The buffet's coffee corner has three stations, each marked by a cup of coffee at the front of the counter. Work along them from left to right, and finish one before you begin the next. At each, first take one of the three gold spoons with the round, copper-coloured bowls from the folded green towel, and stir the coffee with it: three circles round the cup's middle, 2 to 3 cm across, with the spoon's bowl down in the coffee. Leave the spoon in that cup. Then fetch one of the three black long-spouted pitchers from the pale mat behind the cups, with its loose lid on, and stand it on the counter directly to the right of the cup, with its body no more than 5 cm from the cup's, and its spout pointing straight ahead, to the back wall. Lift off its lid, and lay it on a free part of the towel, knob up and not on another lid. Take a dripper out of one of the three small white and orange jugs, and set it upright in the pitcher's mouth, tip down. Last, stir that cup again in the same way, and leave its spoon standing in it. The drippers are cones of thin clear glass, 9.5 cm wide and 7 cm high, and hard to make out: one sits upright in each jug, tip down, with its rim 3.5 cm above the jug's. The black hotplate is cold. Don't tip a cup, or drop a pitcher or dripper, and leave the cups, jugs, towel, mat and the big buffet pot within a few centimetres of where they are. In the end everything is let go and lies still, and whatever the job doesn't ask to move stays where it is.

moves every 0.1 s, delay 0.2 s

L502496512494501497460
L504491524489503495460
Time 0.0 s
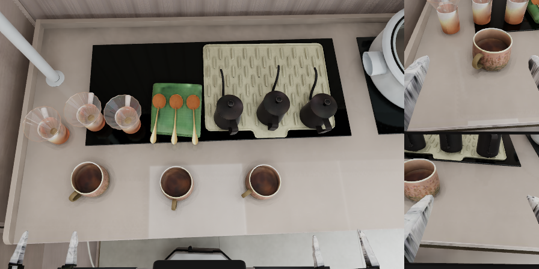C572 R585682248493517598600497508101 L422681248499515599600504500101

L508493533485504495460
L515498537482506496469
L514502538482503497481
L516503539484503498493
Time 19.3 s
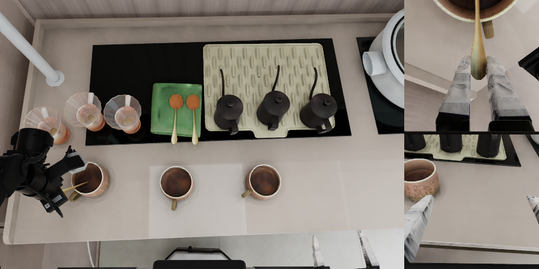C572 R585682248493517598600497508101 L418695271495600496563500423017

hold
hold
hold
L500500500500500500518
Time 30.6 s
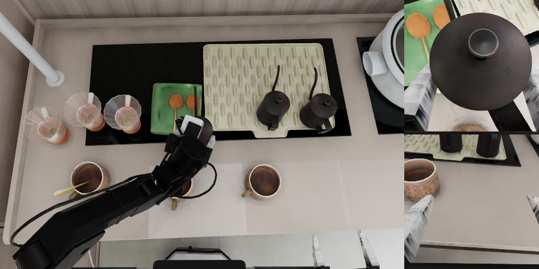C572 R585682248493517598600497508101 L503685309528559576594501465074

L468492477
L468492477501501499490
L468492478
L467493479
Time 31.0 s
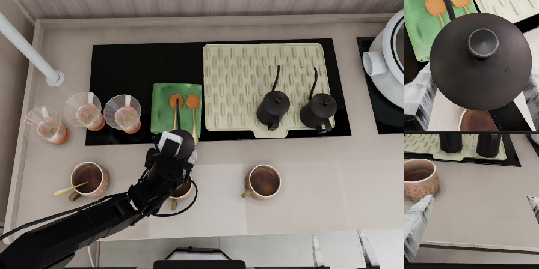C572 R585682248493517598600497508101 L492684300528559575593501464074

L467493479
L467494478
L467495478
L468496479
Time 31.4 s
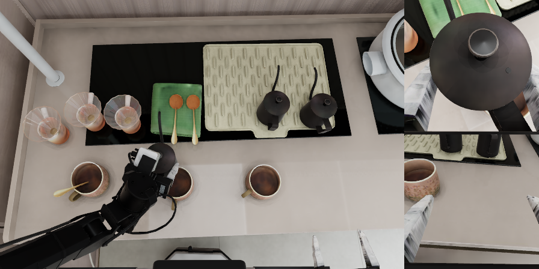C572 R585682248493517598600497508101 L480684291529559575593501463074

L468496479502500499490
L467498480
L467499480
L469506485
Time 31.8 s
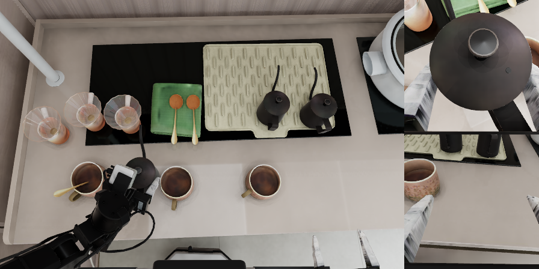C572 R585682248493517598600497508101 L469684282529559575593501463074

L473512490501500499490
L485522503
L495526512
L500523512
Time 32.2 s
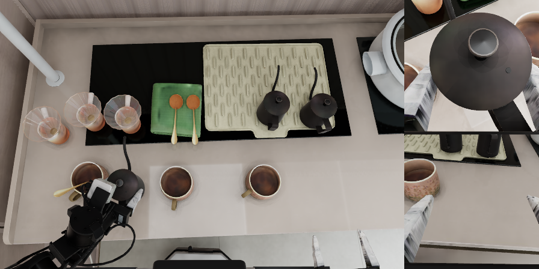C572 R585682248493517598600497508101 L460687277532558575592500461074

L499528508497500503490
L499526507498500502490
L499526507497499502490
L499525505497499502490
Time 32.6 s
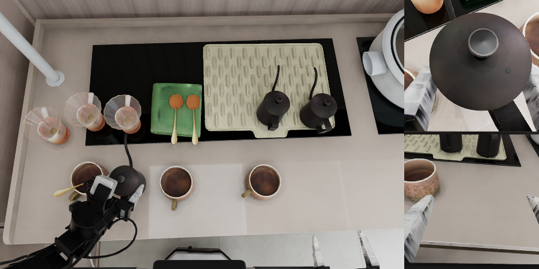C572 R585682248493517598600497508101 L460693281532556577592500461074

L499518504497500502490
L498516502497500502490
L498514503
L498513503
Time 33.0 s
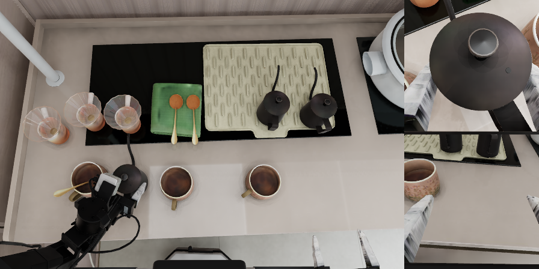C572 R585682248493517598600497508101 L460699282532557576592499462074

L498514502
L498514502
L498513502
L498510501
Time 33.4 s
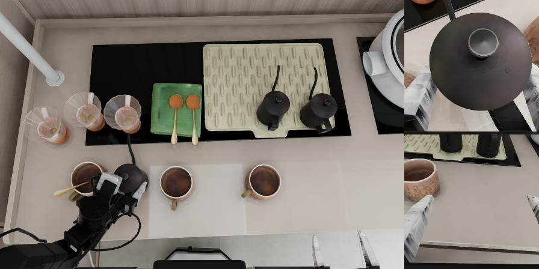C572 R585682248493517598600497508101 L460702283532557576592499462074

L498507500
L499504500
L499503501
L499503501
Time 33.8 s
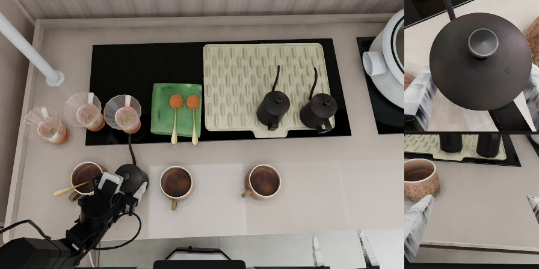C572 R585682248493517598600497508101 L460704283531558576592500462074

L499503500
L499502500
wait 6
L500501499500500501515
L500501500500500500515
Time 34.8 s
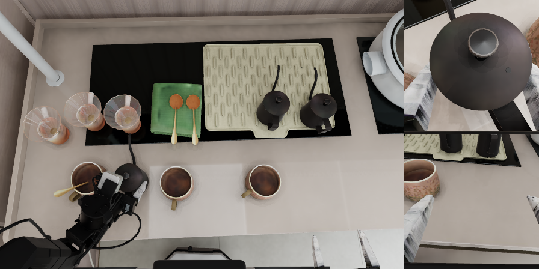C572 R585682248493517598600497508101 L460704284531557576593500462074

L500501499500500500513
hold
hold
hold
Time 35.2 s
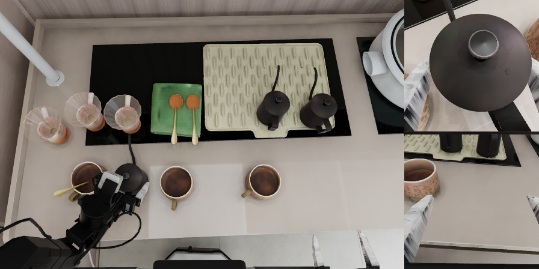C572 R585682248493517598600497508101 L460704284531557576593500462087

hold
L500490499498497501500
L500480499496493502500
L504466501498493500500
L507459502501493498500
L505465500501494498500
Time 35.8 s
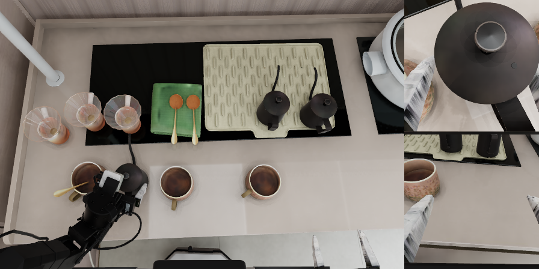C572 R585682248493517598600497508101 L458703283523564573595502469088

L505472499500496498500
L503482499
L503490500
L501495500
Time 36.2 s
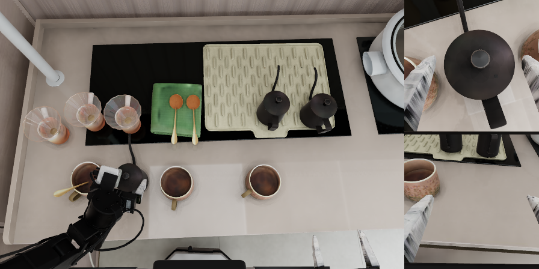C572 R585682248493517598600497508101 L459693283517566574597502476088

L500498500
hold
hold
hold
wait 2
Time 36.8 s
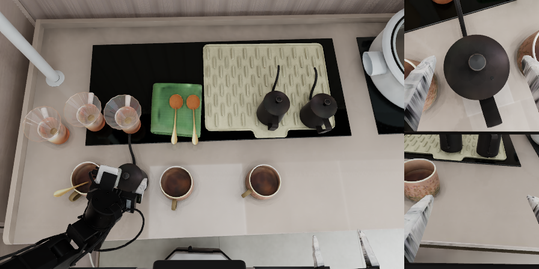C572 R585682248493517598600497508101 L460692283517565574597501476088

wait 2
L500500500500500500460
L500501501500500500460
L500501501500501500460
L500501501500500500460
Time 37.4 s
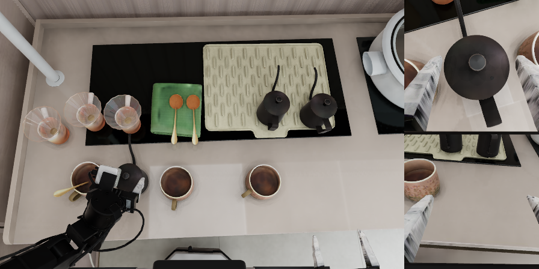C572 R585682248493517598600497508101 L460691283517565574597501477066

L499500501500500500460
L500500501500500500471
L500501501500500500485
L500501500500500500485
